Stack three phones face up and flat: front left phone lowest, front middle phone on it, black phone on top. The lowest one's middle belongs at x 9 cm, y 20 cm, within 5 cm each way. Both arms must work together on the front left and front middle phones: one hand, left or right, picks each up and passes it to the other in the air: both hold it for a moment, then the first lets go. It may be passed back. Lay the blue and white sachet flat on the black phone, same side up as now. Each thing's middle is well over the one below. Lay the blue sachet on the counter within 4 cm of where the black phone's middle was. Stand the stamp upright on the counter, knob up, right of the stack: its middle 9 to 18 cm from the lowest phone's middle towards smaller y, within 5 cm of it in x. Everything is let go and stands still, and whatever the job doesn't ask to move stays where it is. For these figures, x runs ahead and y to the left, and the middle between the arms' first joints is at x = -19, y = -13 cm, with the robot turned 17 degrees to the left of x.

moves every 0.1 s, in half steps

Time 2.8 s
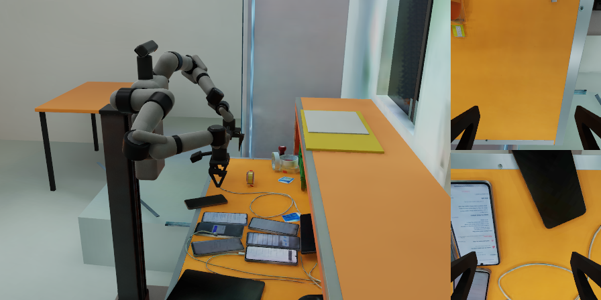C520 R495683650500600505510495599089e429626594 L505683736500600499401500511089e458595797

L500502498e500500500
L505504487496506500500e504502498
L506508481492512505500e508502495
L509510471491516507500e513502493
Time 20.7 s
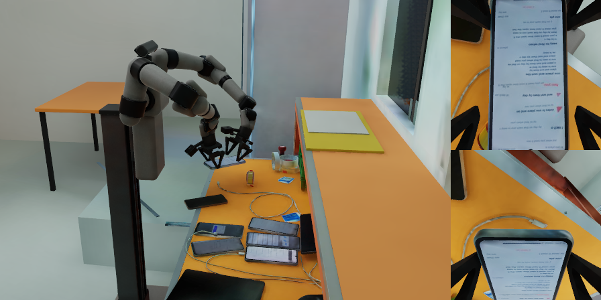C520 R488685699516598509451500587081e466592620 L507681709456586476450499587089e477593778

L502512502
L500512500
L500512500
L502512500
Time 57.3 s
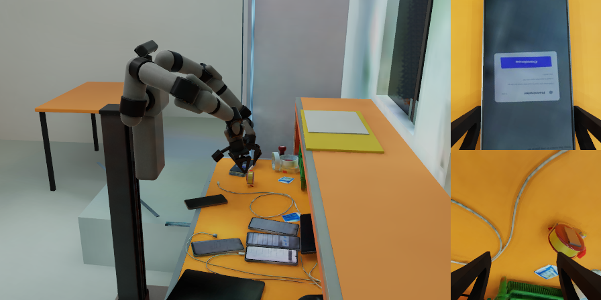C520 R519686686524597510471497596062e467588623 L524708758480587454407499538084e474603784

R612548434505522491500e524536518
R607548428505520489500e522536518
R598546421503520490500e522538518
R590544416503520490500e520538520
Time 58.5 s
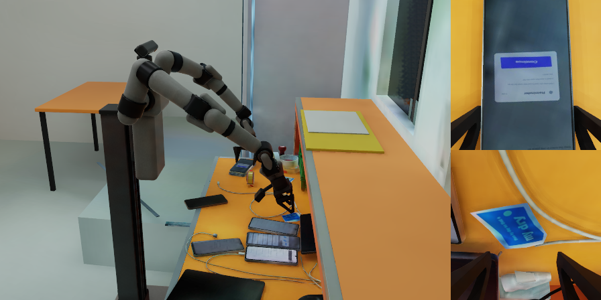C520 R564703633545589498507499600062e476606633 L524708758480587454407499538084e474603784

R509510471e505516510
R502510484e503512506
R496510496e500508502
R494508505
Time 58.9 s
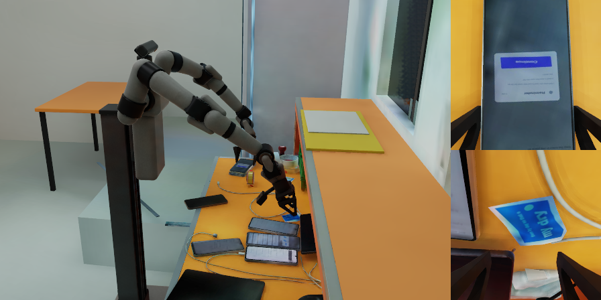C520 R565704629546589497507500600062e477607634 L524708758480587454407499538084e474603784

R497508506
R496508504
R496508504
R496508502
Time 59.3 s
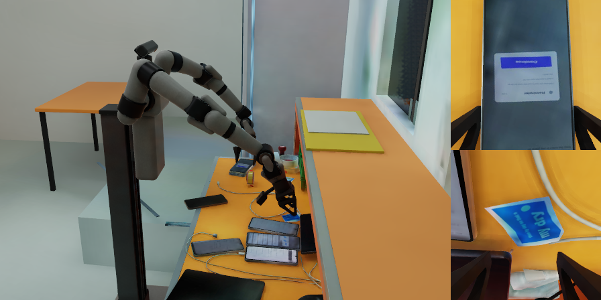C520 R565704629546589497507500600062e477607634 L524708758480587454407499538084e474603784

R496506502
R498502502
hold
hold
L500500500500500500514
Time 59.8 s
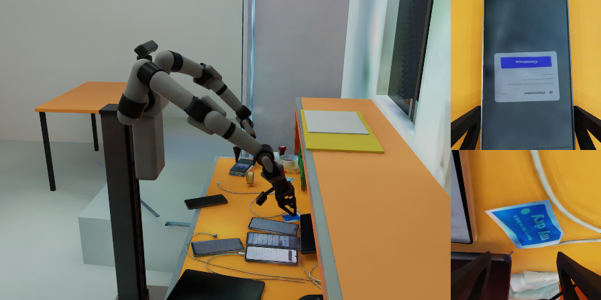C520 R565704629546589497507499600062e477607635 L524708758480587454407499538084e474603784

L500500500500500500508
L500500500500500500507
hold
hold
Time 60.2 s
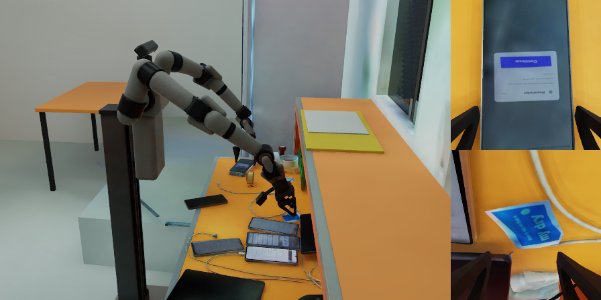C520 R565705629546589497507499600062e477607635 L524708758480587454407499538089e474603784

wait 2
L500480498
L500460498
L488442463504508496500
L475436436507514491500
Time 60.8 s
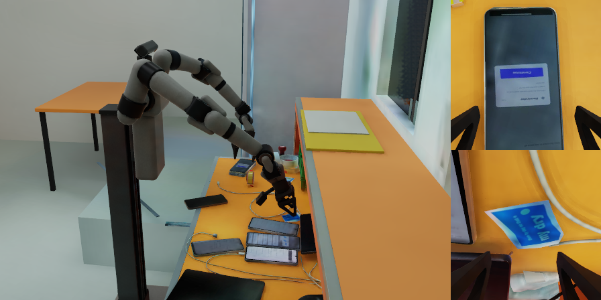C520 R565705629546589497507499600062e477607635 L521702754479588457409499541089e471597785

L471450421505518489500
L478466428507518489500
L476480440507514491500
L471492437507516491500
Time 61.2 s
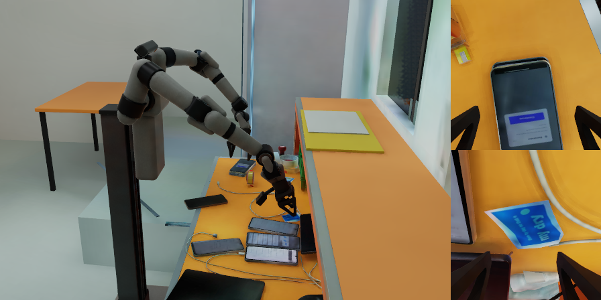C520 R565705629546589497507499600062e477607635 L516696741481591463414502551089e469587783

L471498431507518491500
L471500431507516491500
L471500431505516493500
L471502431507518493500
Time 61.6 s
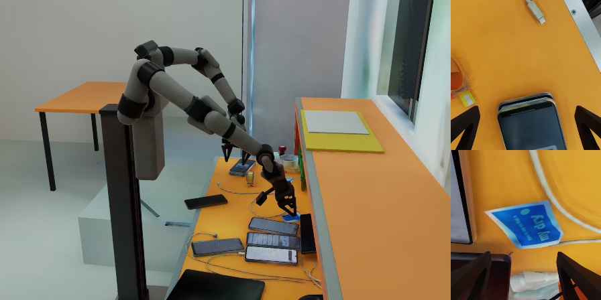C520 R565705629546589497507499600062e477607635 L510696728482594470420504560089e471585780

L471504431507518491500
L468502429505518491500
L467504431507516493500
L469504433507516493500
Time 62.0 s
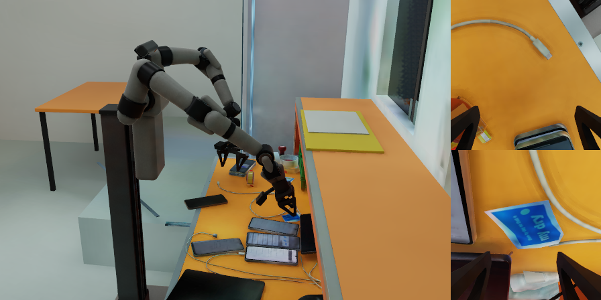C520 R565705629546589497507499600062e477607635 L505697717484596476426504567089e475584775

L466504429505518493500
L465506431507518493500
L465506433507518493500
L465506431505518491500
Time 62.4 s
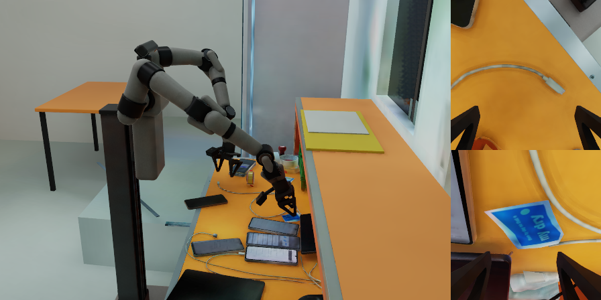C520 R565705629546589497507499600062e477607635 L499699702487598484435504576089e480585765

L467508431507518491500
L467508431507518493500
L464510429505518493500
L465512431505518493500
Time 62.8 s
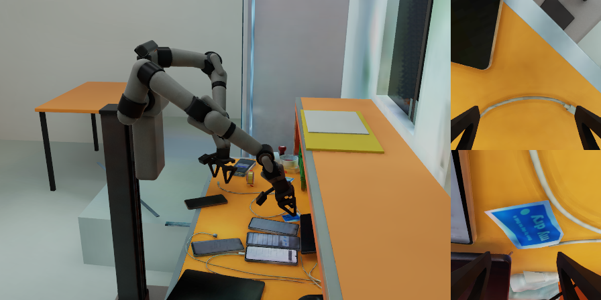C520 R565705629546589497507499600062e477607635 L495700691492599489443504582089e484586756

L461514432508518495500
L461516432508518495500
L465516431508516495500
L469516439508514495500
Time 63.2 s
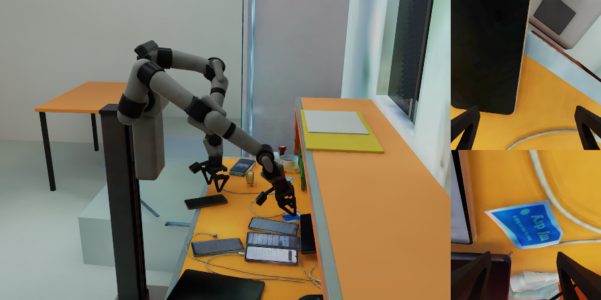C520 R565705629546589497507499600062e477607635 L488703678495600495453502588089e488591743

L477510458504510496500
L482508468504508498500
L485510471504508498500
L487510471504508498500
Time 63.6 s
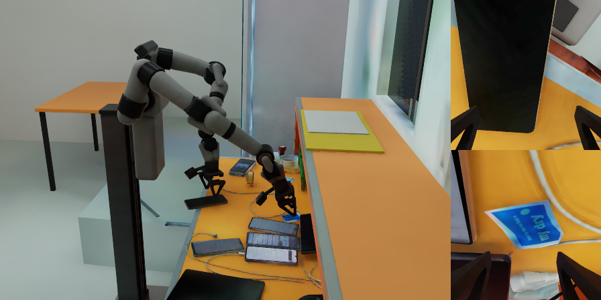C520 R565705629546589497507499600062e477607635 L485706670498600498460501592089e489594735

L481506474504506500500
L488506481504504498500
L490504485
L491504489502504500500
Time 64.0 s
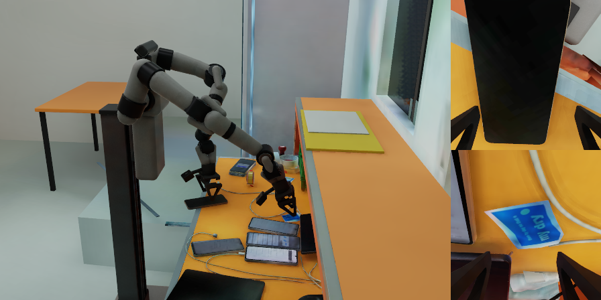C520 R565705629546589497507499600062e477607635 L483707666499600499463500593089e489596730

L493504493
L493504491502502498500
L493504491504502498500
L493504489
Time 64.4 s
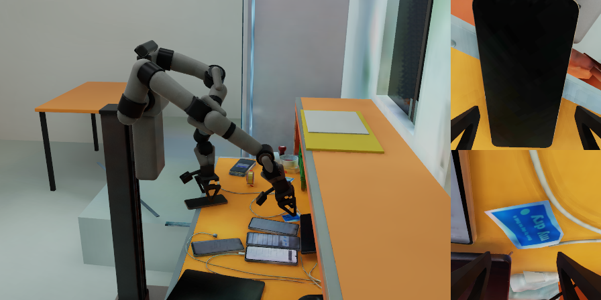C520 R565705629546589497507499600062e477607635 L482707664500600500464500593089e489597728

L495504494
L496502500
hold
hold
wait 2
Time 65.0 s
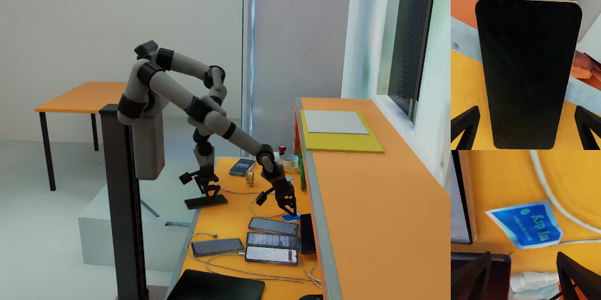C520 R565705629546589497507499600062e477607635 L482707663500600501464500593089e489597727

hold
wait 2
L498504498500504500500
L496506496500506500500
L493508495500506502500
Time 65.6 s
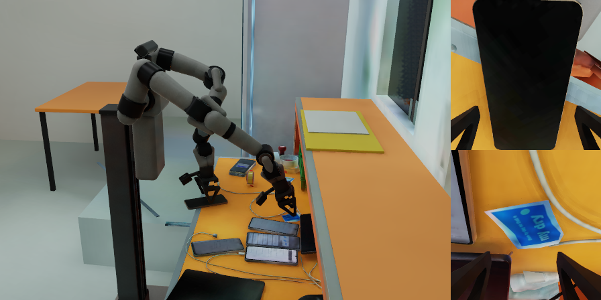C520 R565705629546589497507499600062e477607635 L482708663501600501466499594089e489598727

L491508495500506502500
R498504502500500500525 L494508497
R499506506500500500525 L496508498
R499508506500500500515 L498508498
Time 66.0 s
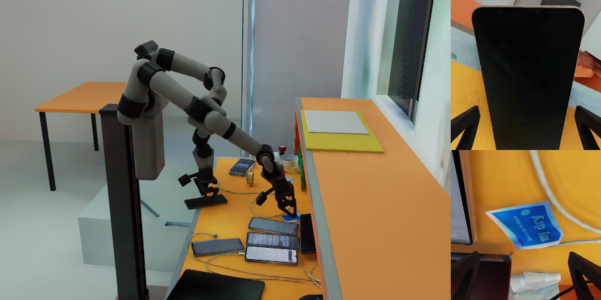C520 R565705629546589497507499600084e477607635 L481709662501600501467499594089e489598726

R497512510 L498508500
R497512508 L498506500
R499512506 L500508500
R500512504498498498500 L500510500
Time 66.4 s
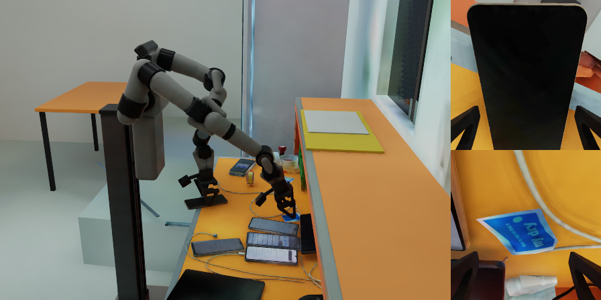C520 R564706632546589498506499600086e477608635 L481711663501600502467499594089e489599726

R500514504 L498510498
R498512500 L498508496
R498512498 L498504498
R500510498
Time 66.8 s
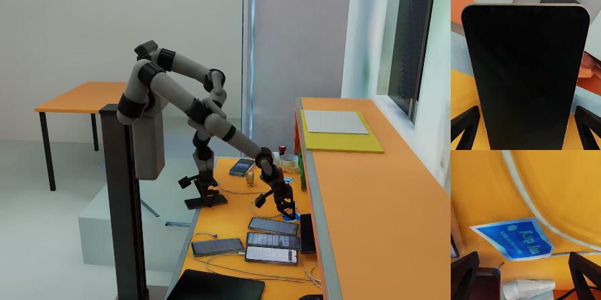C520 R564708632546589498506499600086e477610635 L481712663500600502467498594089e489600725

R502512498
R502508498
R500506502
R502504502
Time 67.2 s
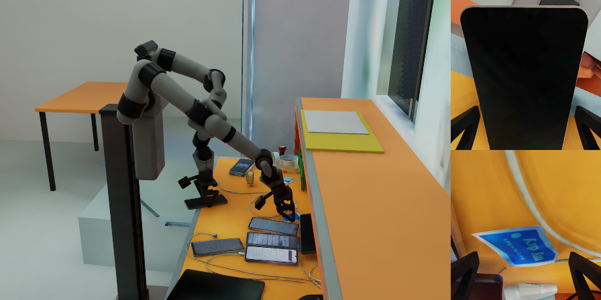C520 R564710631546589497506500600086e478611636 L481712663500600502467498595089e489600725

R502506502
R502508502
R502506502
R502506502
